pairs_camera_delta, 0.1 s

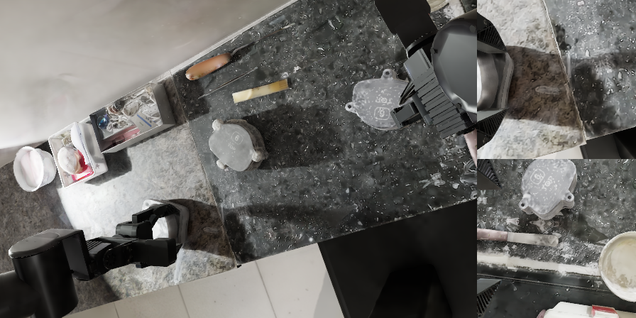R 312 -91 633, 46 -7 89, 78 -44 -44, 103. L -142 156 980, 47 -7 88, 7 100 4, 70. Camera 851, -46 7 -89

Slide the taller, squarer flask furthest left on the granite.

R: position x=+0 y=+0 z=+0 rotation rx=+0.0 ry=+0.0 rz=+0.0 | L: position x=-17 y=-1 z=+8 rotation rx=+0.2 ry=-0.6 rz=-0.2 grip=-1
